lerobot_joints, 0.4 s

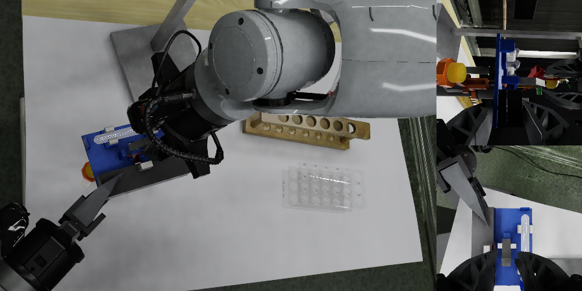R joints 26 -70 -36 -110 73 35 30, 317 28 282, -7 24 -97, 97 25 -1, 25. L joints 116 -34 -50 -110 -113 -3 -36, 268 62 220, 70 -72 1, 1 1 100, 26. Camera 149 203 924, 22 -38 -90, -10 -93 37
{"right_j1.pos": 25.5, "right_j2.pos": -70.2, "right_j3.pos": -36.1, "right_j4.pos": -109.8, "right_j5.pos": 72.5, "right_j6.pos": 35.4, "right_j7.pos": 29.6, "right_grip.pos": 31, "left_j1.pos": 115.8, "left_j2.pos": -34.4, "left_j3.pos": -50.4, "left_j4.pos": -109.8, "left_j5.pos": -113.3, "left_j6.pos": -3.4, "left_j7.pos": -36.2, "left_grip.pos": 33}

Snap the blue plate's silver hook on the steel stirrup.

{"right_j1.pos": 29.1, "right_j2.pos": -68.3, "right_j3.pos": -35.5, "right_j4.pos": -110.7, "right_j5.pos": 72.6, "right_j6.pos": 35.7, "right_j7.pos": 33.2, "right_grip.pos": 32, "left_j1.pos": 115.8, "left_j2.pos": -34.5, "left_j3.pos": -50.4, "left_j4.pos": -109.8, "left_j5.pos": -113.3, "left_j6.pos": -3.4, "left_j7.pos": -36.2, "left_grip.pos": 0}
